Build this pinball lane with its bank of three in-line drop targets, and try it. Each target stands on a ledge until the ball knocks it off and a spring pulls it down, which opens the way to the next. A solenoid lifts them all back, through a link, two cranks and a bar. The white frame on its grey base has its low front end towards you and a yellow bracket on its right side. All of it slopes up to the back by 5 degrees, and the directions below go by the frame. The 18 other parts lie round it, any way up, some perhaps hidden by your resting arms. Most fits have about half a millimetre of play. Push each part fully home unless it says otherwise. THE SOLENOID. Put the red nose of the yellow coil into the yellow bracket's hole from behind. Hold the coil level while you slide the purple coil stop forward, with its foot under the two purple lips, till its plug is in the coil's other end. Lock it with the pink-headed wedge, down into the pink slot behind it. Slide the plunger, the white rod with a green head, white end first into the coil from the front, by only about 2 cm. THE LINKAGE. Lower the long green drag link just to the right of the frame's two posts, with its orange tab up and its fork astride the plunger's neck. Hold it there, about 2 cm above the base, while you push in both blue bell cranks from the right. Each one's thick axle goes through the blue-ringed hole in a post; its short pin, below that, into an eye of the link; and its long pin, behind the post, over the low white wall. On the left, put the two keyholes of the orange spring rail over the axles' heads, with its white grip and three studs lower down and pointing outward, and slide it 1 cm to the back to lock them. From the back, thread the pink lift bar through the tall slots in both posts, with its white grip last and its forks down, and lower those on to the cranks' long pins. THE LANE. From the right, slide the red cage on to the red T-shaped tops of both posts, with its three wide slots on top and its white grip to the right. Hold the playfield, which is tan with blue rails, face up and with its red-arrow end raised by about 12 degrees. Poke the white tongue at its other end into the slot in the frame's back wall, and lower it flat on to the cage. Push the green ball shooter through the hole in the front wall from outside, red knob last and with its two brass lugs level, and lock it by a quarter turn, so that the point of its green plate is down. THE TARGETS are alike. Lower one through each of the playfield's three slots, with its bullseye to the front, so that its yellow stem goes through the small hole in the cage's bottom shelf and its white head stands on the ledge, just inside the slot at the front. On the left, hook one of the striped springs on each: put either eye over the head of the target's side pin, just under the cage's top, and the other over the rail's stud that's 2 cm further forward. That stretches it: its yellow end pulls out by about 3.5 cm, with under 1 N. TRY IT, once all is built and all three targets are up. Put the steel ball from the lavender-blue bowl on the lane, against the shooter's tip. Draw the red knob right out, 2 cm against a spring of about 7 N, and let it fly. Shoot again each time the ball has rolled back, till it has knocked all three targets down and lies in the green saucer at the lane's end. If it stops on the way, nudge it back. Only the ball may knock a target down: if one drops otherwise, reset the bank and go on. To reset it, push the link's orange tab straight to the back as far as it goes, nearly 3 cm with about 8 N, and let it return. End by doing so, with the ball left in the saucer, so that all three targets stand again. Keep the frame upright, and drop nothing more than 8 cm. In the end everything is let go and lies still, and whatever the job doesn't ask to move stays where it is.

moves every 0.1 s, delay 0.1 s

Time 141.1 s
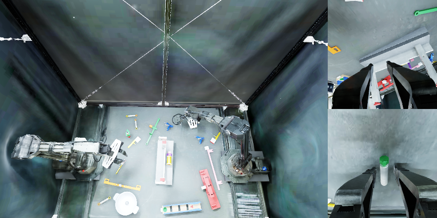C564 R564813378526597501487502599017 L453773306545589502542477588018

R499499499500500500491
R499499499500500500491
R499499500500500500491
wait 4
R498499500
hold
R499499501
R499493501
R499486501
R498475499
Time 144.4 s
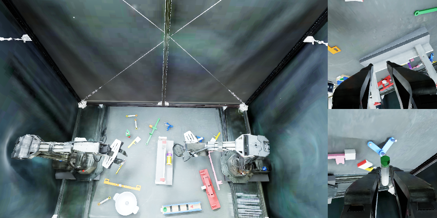C564 R562792341535584542453477585011 L453773306545589502542477588018

R475508487512480504491
R474507485512480505491
R473507480511480506491
R473506478510479506491
R474507475508479506491
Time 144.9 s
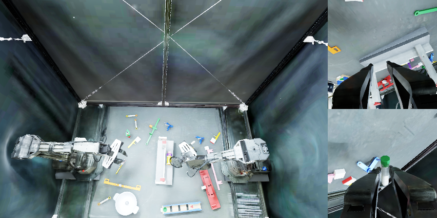C564 R550794334512577562436458564011 L453773306545589502542477588018

R474507472508479507491
R475507468507479507491
R476506466506478507491
R485505477504485504491
R487506476503485504491
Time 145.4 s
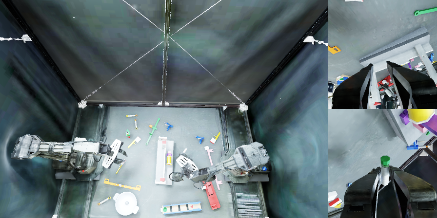C564 R538796321483571568427444539011 L453773306545589502542477588018

R487507471503484504491
R489506475502486503491
R490506470502485503491
R490507468501484504491
R492506471501485504491
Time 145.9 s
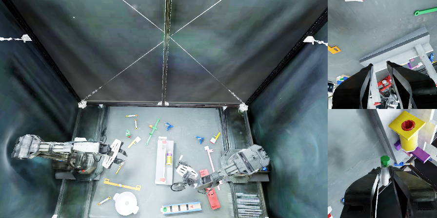C564 R532797309462567564425437522011 L453773306545589502542477588018

R491507469501484504491
R489508469500483504491
R491508475500486502491
R489508480499487502491
R485508484499489502491
